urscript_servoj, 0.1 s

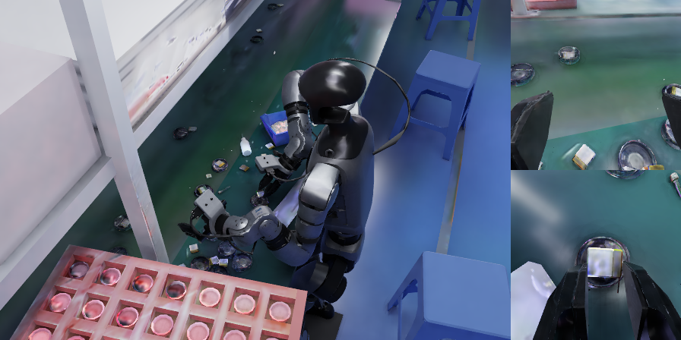R joints -88 -46 115 -47 98 -7 -58, 187 -1 45, 44 45 -77, 71 -71 -1, 25. L joints -16 15 34 -50 14 76 -57, 297 215 132, 92 -25 -32, -23 -97 8, 80. Camera -136 872 1047, 26 -66 -70, -93 -37 0
servoj([-1.5354, -0.7976, 2.0077, -0.8124, 1.7164, -0.1166, -1.0180]) # right
rq_move(175) # right
servoj([-0.2730, 0.2627, 0.5914, -0.8684, 0.2461, 1.3195, -0.9927]) # left
rq_move(0) # left

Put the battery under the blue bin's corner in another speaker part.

servoj([-1.5080, -0.7725, 2.0153, -0.7719, 1.6937, -0.1214, -1.0088]) # right
rq_move(255) # right
